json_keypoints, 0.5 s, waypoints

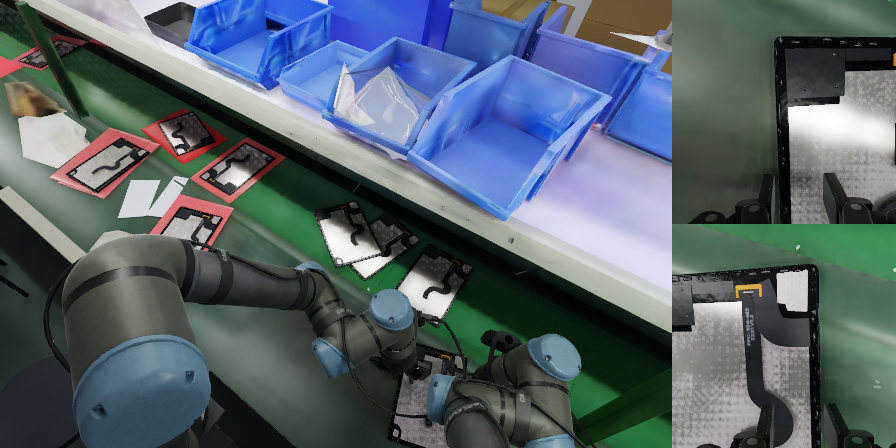R 424 -199 38, -7 23 -97, 30 -92 -24, 36. L 382 -69 28, 7 -22 -97, 31 -92 23, 35. Camera 51 -115 975, 50 37 -78, 59 -80 0
{"right": {"points": [432.7, -226.2, 154.5, 415.7, -172.9, 44.7, 432.5, -224.8, 31.3]}, "left": {"points": [373.6, -43.5, 145.4, 390.4, -94.9, 34.7, 373.1, -43.8, 22.2]}}

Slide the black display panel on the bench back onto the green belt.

{"right": {"points": [424.0, -230.8, 154.0, 406.4, -178.0, 44.1, 423.8, -229.1, 30.8]}, "left": {"points": [361.4, -48.7, 145.7, 378.7, -100.1, 35.1, 360.8, -48.9, 22.5]}}
